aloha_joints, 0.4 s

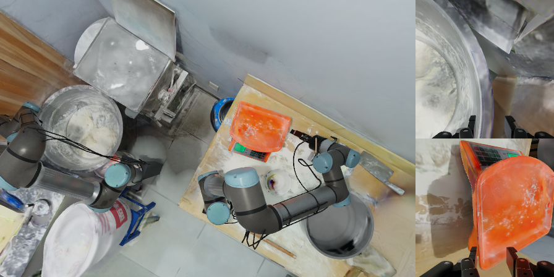R joints 36 -74 92 -84 -57 -58, 513 -497 207, 23 61 -76, -3 78 62, 42. L joints 166 -49 93 -136 -85 50, 6 955 -41, -8 6 -100, -44 89 9, 42. Camera 232 -125 1458, 8 3 -100, 35 -94 0
[2.895, -0.861, 1.631, -2.373, -1.476, 0.870, 0.48, 0.633, -1.288, 1.612, -1.462, -0.990, -1.018, 0.48]

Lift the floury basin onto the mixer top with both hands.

[2.895, -0.861, 1.631, -2.373, -1.476, 0.870, 0.48, 0.837, -1.282, 1.569, -1.463, -1.053, -0.855, 0.48]
